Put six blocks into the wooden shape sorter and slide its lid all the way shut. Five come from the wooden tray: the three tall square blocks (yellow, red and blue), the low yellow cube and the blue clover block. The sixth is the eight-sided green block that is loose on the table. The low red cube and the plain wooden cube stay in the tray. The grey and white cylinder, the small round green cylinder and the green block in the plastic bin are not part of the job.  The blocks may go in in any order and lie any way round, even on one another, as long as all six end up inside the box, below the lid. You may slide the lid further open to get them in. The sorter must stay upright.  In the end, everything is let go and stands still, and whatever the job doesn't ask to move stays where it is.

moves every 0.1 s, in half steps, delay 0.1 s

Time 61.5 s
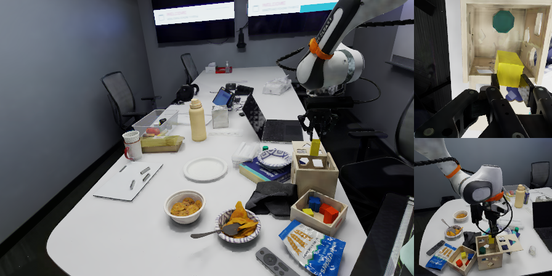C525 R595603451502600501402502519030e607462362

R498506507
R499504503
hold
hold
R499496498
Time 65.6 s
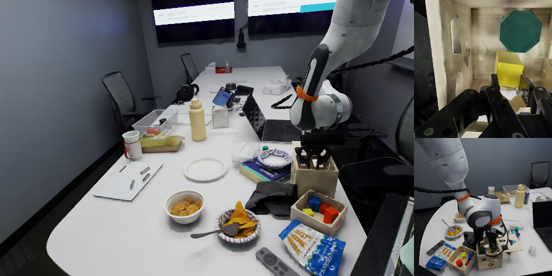C525 R596635450506600498402506520030e598477385

R502520516
R500516517
R500514517
R502514516
R501514515
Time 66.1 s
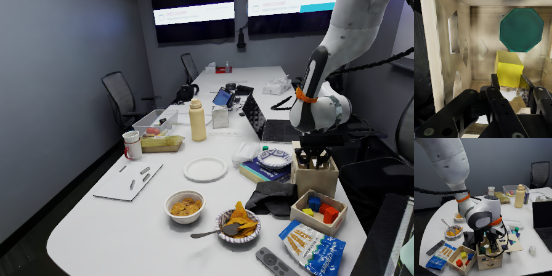C525 R596637451506600499402506520029e597478386

R501512510
R502508506
hold
hold
R499496498
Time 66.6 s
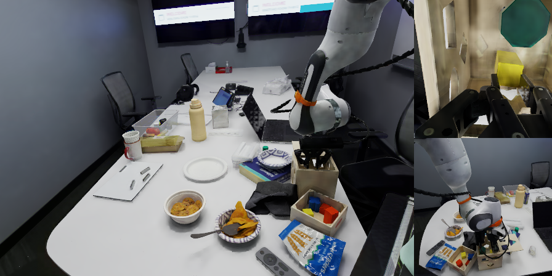C525 R596639452507600500402506520029e597480388

R499494498
R499494498
R499494498
R499496498
R499496498
R499496498
R499496498
R499496498
R499496496
R501496496
R501498496
R500498494
R500500494
R500500494
R500500494498500501514
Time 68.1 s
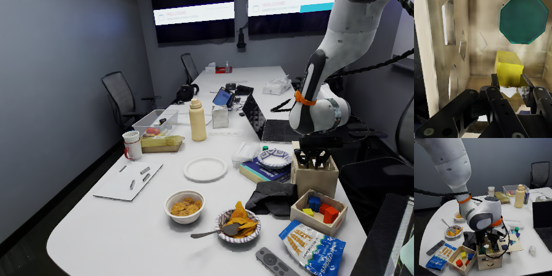C525 R596638453506600501402506520029e597480388

R500500494498500501505
R501498496498500501505
hold
hold
hold
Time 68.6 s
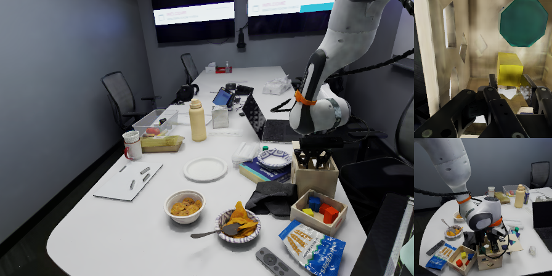C525 R596638452506600500402506520034e597480387

hold
hold
hold
hold
hold
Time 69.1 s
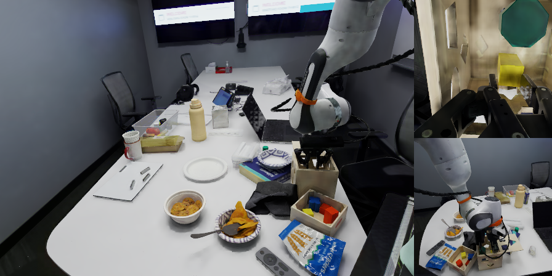C525 R596638452506600500402506520034e597479387

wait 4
R500474500
R500446500
R500410500
R501382497
R501392468502490499500
R499412437502480499500
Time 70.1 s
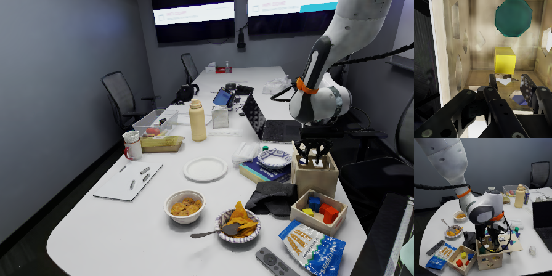C525 R595627453505600499402505520034e599474381

R499440418500476500500
R499464401497472499516
R498476397497470499516
R495482396497468499513
R496486423500476500500
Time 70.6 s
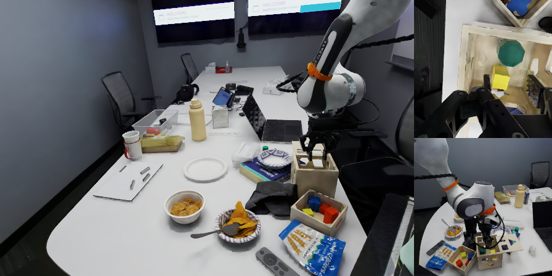C525 R594618439504600498400504505049e604464367

R493488426503476501500
R492488424503472501500
R489490415503468501500
R490490436505476502500
R488504436505474502500
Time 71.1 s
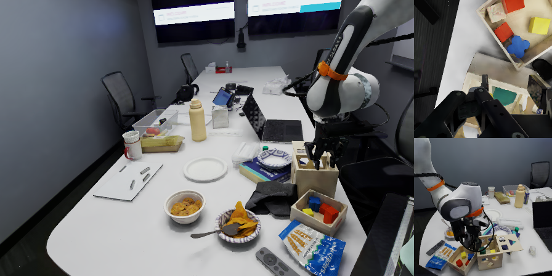C525 R594617423503600494401503489051e607461358

R487516434505470502500
R488528430503466503500
R487548433503466503500
R486558443503468503500
R489562457503472503500
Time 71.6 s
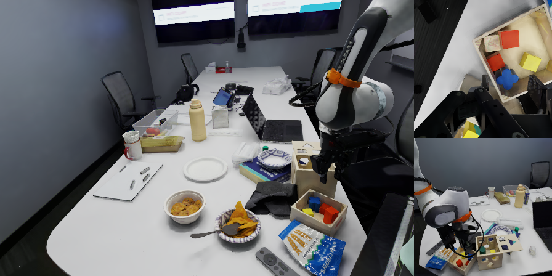C525 R593621409503600494404501471051e608460355

R491562469503476501500
R493548486503484501500
R496544495502486499500
R498538501503490501500
R499536504503490501500
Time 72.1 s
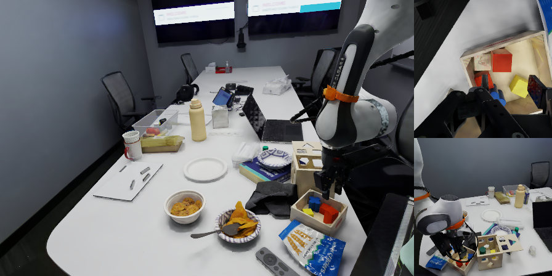C525 R591629401503600493409499458051e603462361

R500534506503492501500
R500532506504494501500
R498530507504494501500
R496530508504494501500
R496530506503494501500
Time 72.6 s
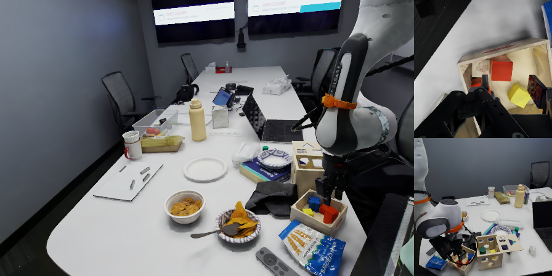C525 R591633399503600492411499454051e602464366

R497524510
R498518513
R498514518
R497510520
R497510520
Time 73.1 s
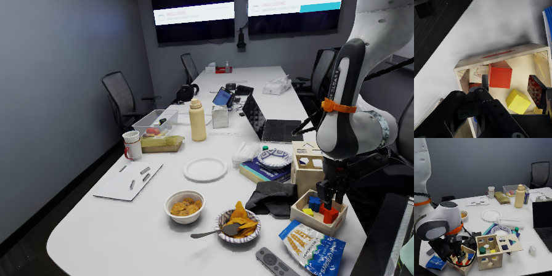C525 R591635398503600491412498452051e601466369

R495510521
R495510517
R498510511
R498506507
hold
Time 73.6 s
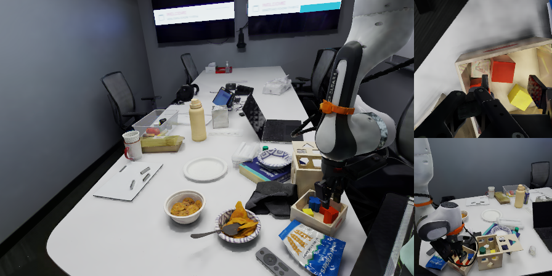C525 R591636400502600493412499452051e600467371

hold
hold
R501496497
R501496497
R501496497
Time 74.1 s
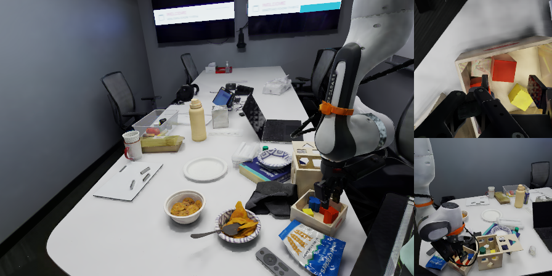C525 R591637401502600493413499451051e600468372

R501496497
R501496497
R501496497
R501496497
R501496497
R501496497
R501496497
R501496497
R501498497
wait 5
R502510499
R504516499500496500500
R504522499
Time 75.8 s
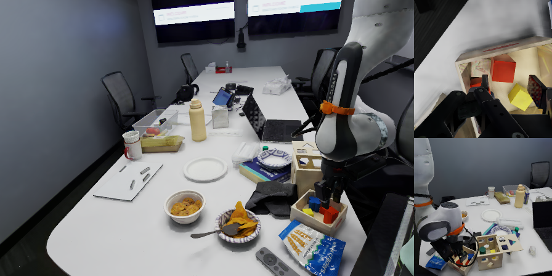C525 R591636400502600493413499452051e600467372

R504528501
R504532501
R503536501
R501536502
R499530504
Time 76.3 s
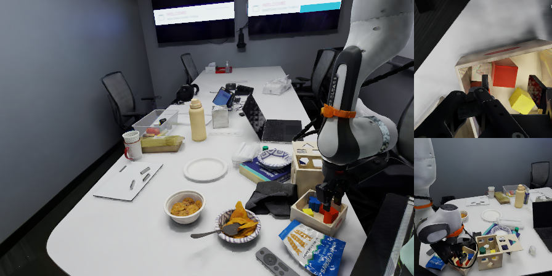C525 R592638399502600494413499451051e600469374

R498524507
R497520510
R496518512
R496516512
R496516512
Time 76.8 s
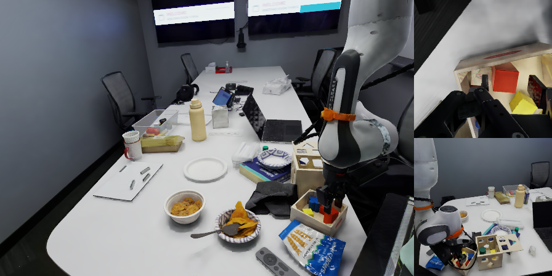C525 R592640399502600493413499451051e599470376

R497516510
R498512505
R499508503
hold
hold
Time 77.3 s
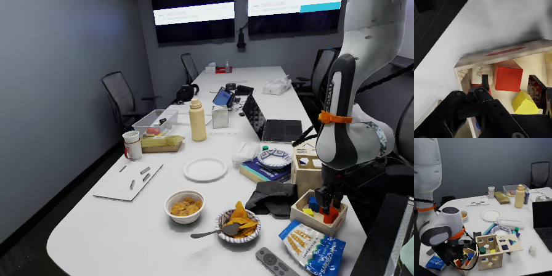C525 R591642400503600493413499450051e598472379

R499496498
R499496498
R499496498
R502496499
R502496499
R502496499
R502496499
R501496497
R501496497
R501496497
R501496497
R501496497
R501496497
R501498497
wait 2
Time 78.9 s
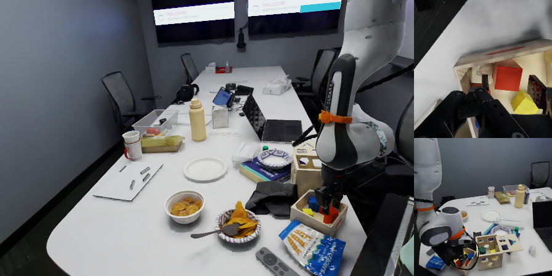C525 R591642400502600493413499450051e598472379

hold
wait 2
R500500500499500498460
R500500500499500498460
R500500500499500498460
R500500500500500500463
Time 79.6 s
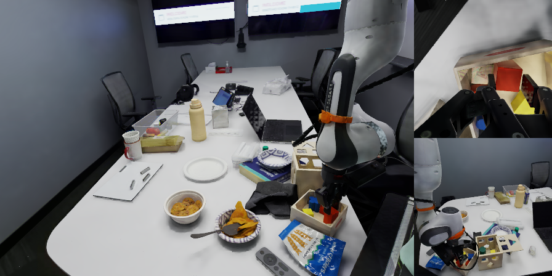C525 R591642400502600493413499450033e598472378

R500500500500500500470
R500500500500500500470
R500500500500500500470
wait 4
R491484499
R480466498
R478450497
R475436496
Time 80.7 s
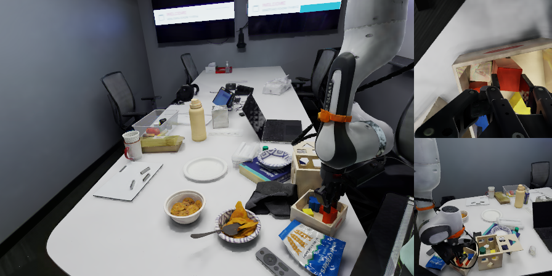C525 R590640400502600494414499450029e598471376

R482428496
R485424495
R490422497499512498490
R493420498500518500490
R495428504500532500490
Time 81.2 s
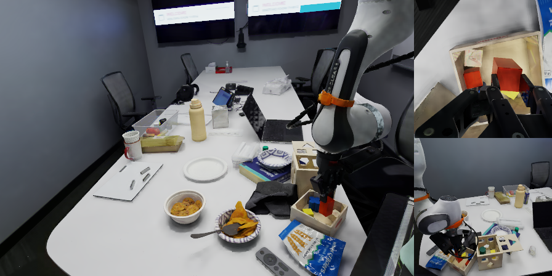C525 R587629401503600493413499451029e602463362

R498436507502542499490
R502444512501550497490
R505450513499554498490
R506454517499556498490
R508458523499556498490
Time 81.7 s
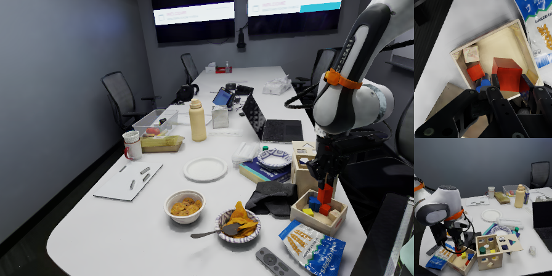C525 R585619403500600493403498475029e608458349

R508460529499558498490
R509462533499558498490
R509464537499560498490
R508466540499560498490
R506468542499560498490
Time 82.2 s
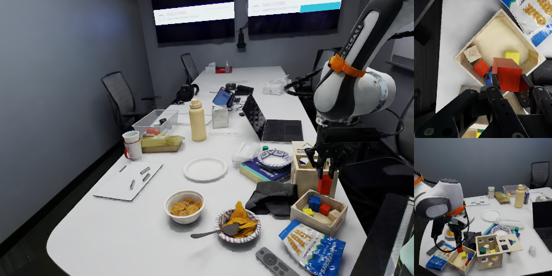C525 R586612406498600494400498509029e612457342

R505470543497560497490
R505472543497560497490
R503476544497560497490
R501478546497560497490
R501482546497560497490
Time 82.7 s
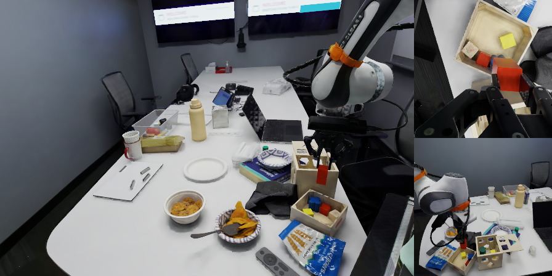C525 R586607412496600495410498543029e613457340

R502484548497560499490
R503488550497560499490
R503492552497560497490
R504496554495560498490
R503502556495560498490
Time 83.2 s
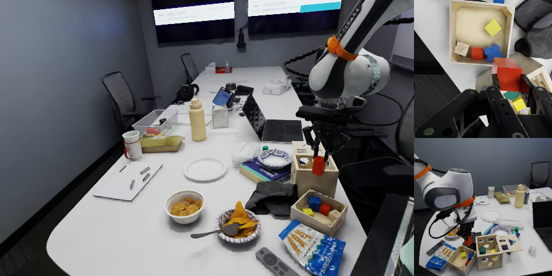C525 R586603419493600498430497571029e613457340

R504506558495560498490
R502510559492560496490
R502512561493560498490
R500514561493560498490
R500514561493560498490
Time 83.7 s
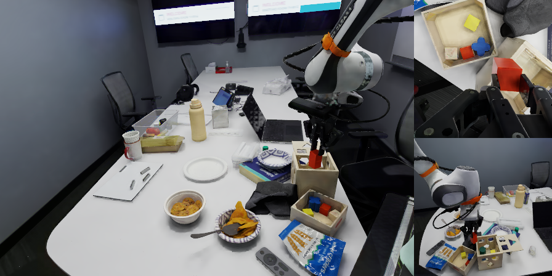C525 R586602427492600500459497591029e612457344

R500514561495560498490
R500514561495560498490
R501514563495560498490
R502514561495558498490
R503516550495544498490
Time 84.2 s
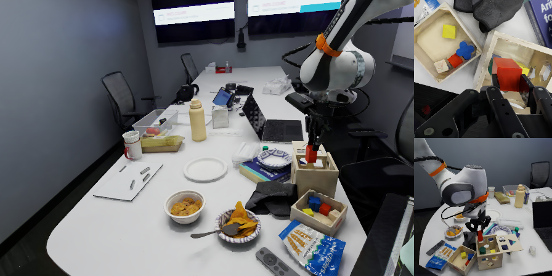C525 R586602436492600502493498600029e610458350

R503516545495538498490
R504516541495534498490
R505516538495534498490
R506514536495530498490
R506514536495528498490
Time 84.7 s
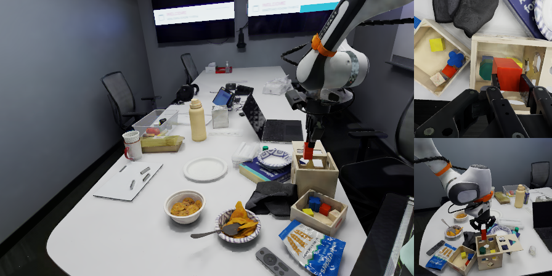C525 R586602441492600503515498599029e609459354

R506514536495528498490
R508514535495528498490
R508516529495522498490
R508516523495516498490
R509516518495510498490
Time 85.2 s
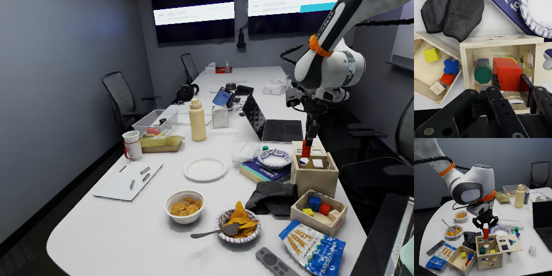C525 R585602445492600504528498596029e609460356

R507514514495508498490
R509514514495506498490
R509512514495506498490
R507512514
R504510511
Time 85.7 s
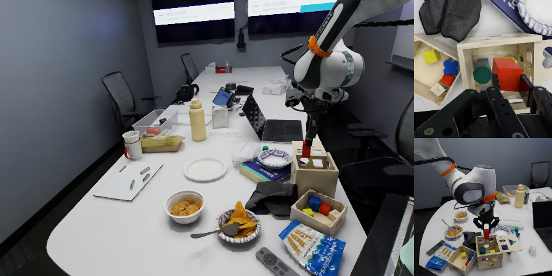C525 R586603446493600503531500595029e608460358

R502506506
hold
hold
R499496496
R499496496
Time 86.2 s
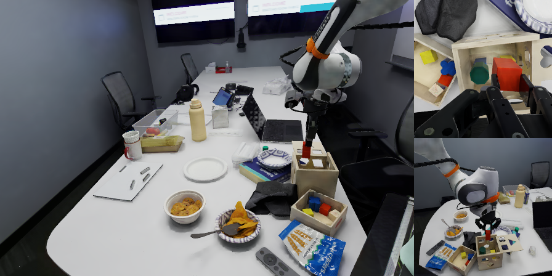C525 R587604447493600501532501595029e608461361

R499496496
R501496496
R501496497
R501496497
R501496497
R501496496
R501496496
R501498496
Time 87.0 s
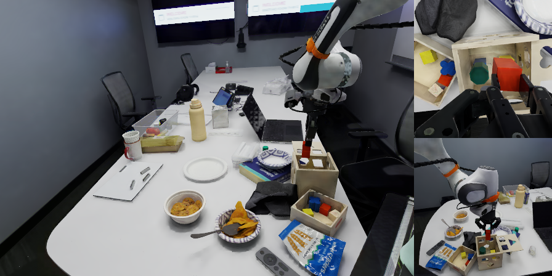C525 R586604447494600502532500595029e608461360

R501500496
R501502496
R501502496
R501502496
hold
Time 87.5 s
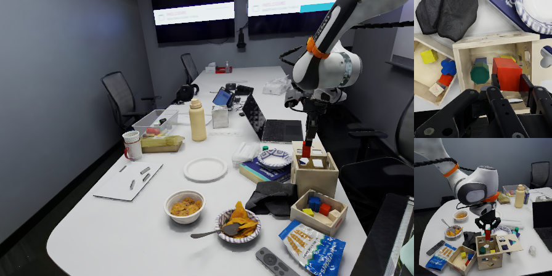C525 R586604447494600501532501595029e608461360

hold
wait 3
R497516503503498501490
R494530506504496501490
R492546507505496502490
R491558510505496502490
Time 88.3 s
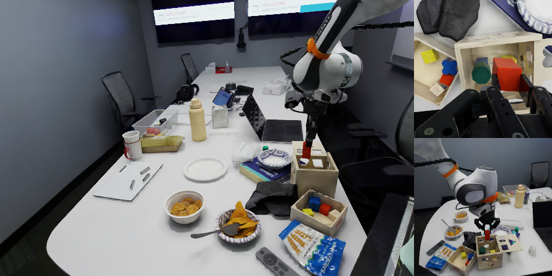C525 R586605446494600502531500595029e608461360

R493566511
R494570513
R494570513
R494570513
R492570513
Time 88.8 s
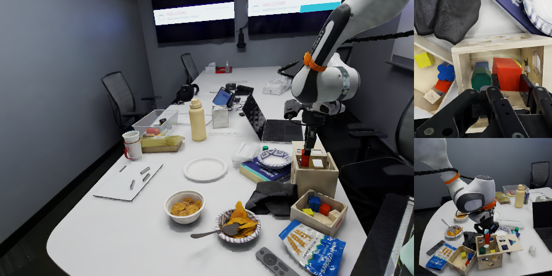C525 R585614446494600503530499595029e606464367

R493568515
R491568516
R491568518
R492568520
R493568522
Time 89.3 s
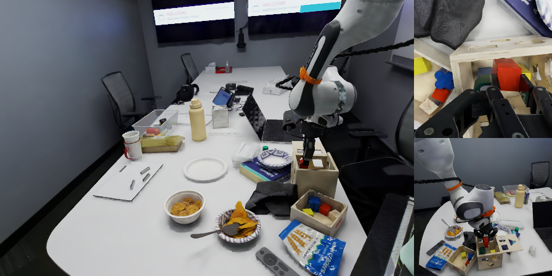C525 R584623444493600503530499595029e603468374

R495556523
R497552522
R497548522
R497544520
R498540520
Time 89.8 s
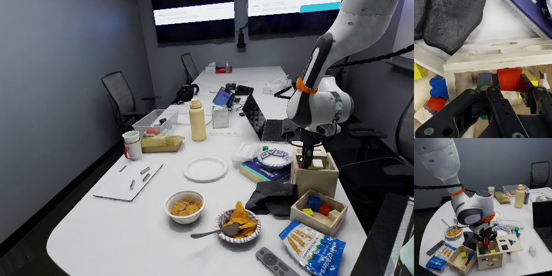C525 R584630444493600503530499595029e602472380

R498538520
R498538520
R498538520
R500540517
R500534517
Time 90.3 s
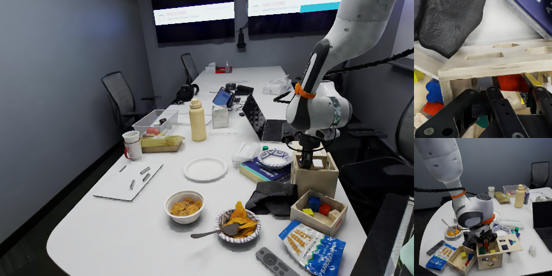C525 R584634444493600503530499595029e601475383

R500528517
R500524517
R499520515
R498518513
R500512511
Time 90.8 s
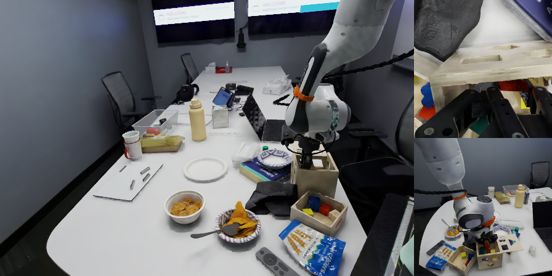C525 R584637445493600503530499595029e601476385

R500506506
hold
hold
R500496500
R499496498
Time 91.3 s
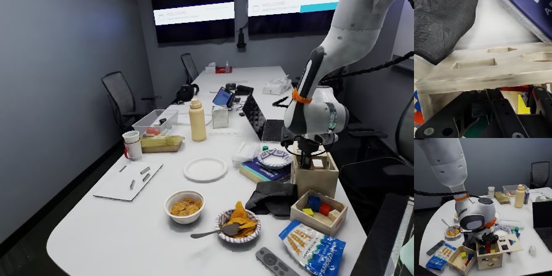C525 R584639447492600504530499595029e601478387

R499496498
R501496497
R501496497
R501496497
R501496497
R501496497
R501496497
R501496497
R501496497
R501496497
R501498496
R501498496
R502500493
R502500495
R501500496
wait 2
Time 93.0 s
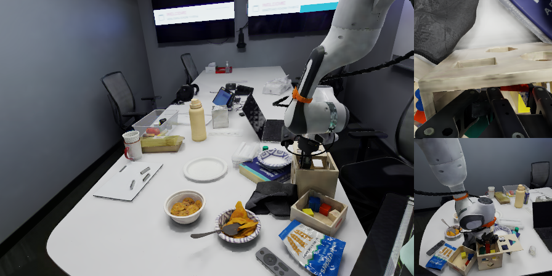C525 R584638447492600504530499595029e601478387

hold
R500500500500500500514
R500500500500500500505
R500500500500500500505
hold
hold
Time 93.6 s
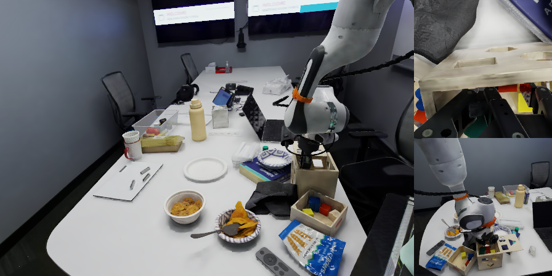C525 R584638447492600504530499595033e601478386

hold
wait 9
R500474500
R500446500
R499410498
R501382496
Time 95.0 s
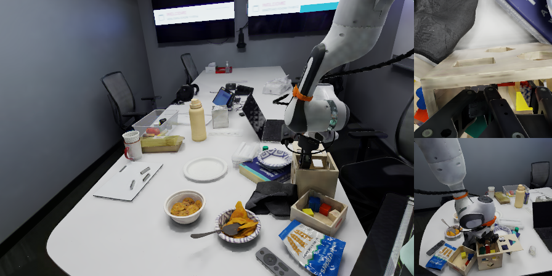C525 R584635447492600504530498595033e601476384

R499384479499486496500
R497398461500472494500
R495430444499458492500
R499458437499450492500
R501474438501446491510
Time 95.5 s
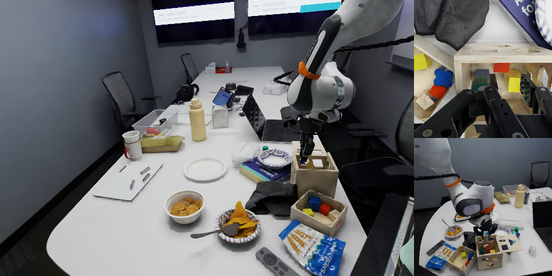C525 R582618444492600504517498598033e604466370

R500480441501446491510
R499482443502444493507
R496480446504444492500
R494478447504444494500
R492478448504444494500
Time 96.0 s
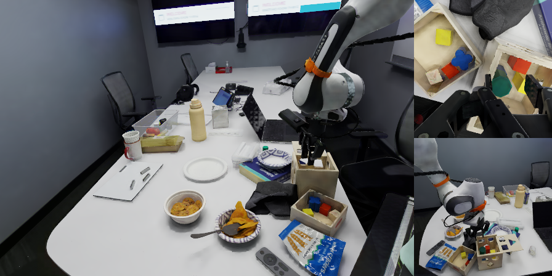C525 R582615433495600502484497599044e605462361

R491484450506444494500
R492490452507444495500
R491504457507442495500
R493518462509442497500
R493528468509442497500
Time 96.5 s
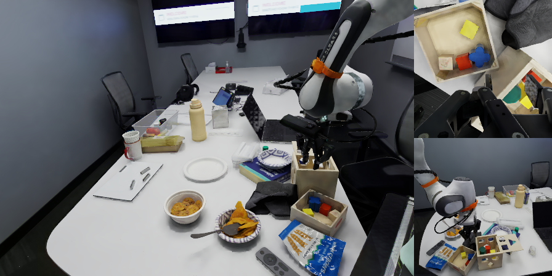C525 R581614424497600502452497588044e607460355

R492534471509444497500
R491540474508444497500
R487544475508444499500
R485548476508442499500
R485552476508442499500
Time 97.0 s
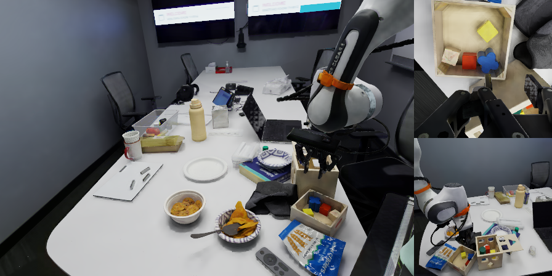C525 R581619417497600505425494566044e606460356

R487552475508442499500
R488554477506444500500
R490554478506444500500
R491552480507446502500
R492540488504460501500
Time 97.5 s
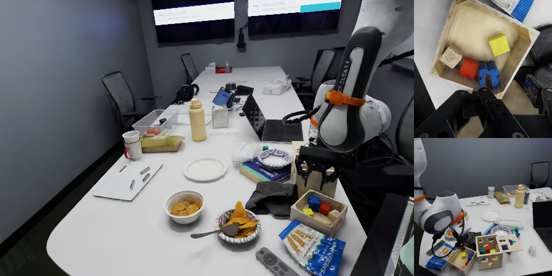C525 R580627411495600508407493537044e602463364

R492538490504464501500
R491532493504466501500
R492530494505468502500
R494528494505472502500
R495524498504480501500
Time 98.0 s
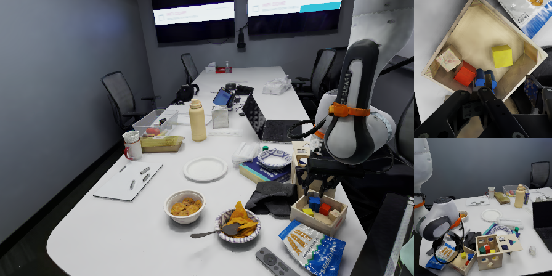C525 R579632407493599508402492517044e599467370

R497522497503480501500
R494522496503480501500
R494522496503478503500
R495522498505480502500
R496518499503486501500
